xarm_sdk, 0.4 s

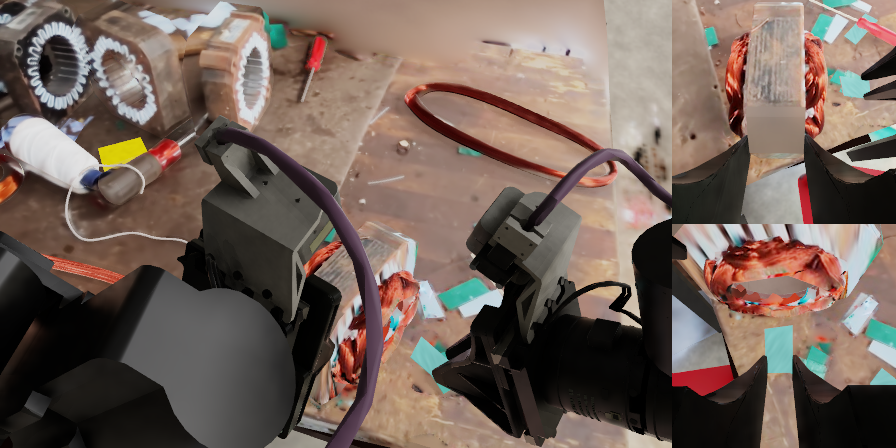R 124 -93 66, 45 77 -45, 87 -50 0, 18. L 113 19 104, 79 -44 -43, -49 -87 0, 40. Camera -104 -29 454, 68 8 -73, 12 -99 1
right.set_servo_cartesian([123.9, -92.7, 65.9, -179.8, -63.3, 59.9])
right.set_gripper_position(175)
left.set_servo_cartesian([112.6, 19.3, 103.8, -179.8, -64.5, -29.3])
left.set_gripper_position(386)

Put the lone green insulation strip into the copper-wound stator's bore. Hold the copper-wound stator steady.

right.set_servo_cartesian([125.2, -90.9, 70.0, -179.8, -63.9, 59.8])
right.set_gripper_position(115)
left.set_servo_cartesian([112.7, 19.3, 103.8, -179.9, -64.5, -29.1])
left.set_gripper_position(321)
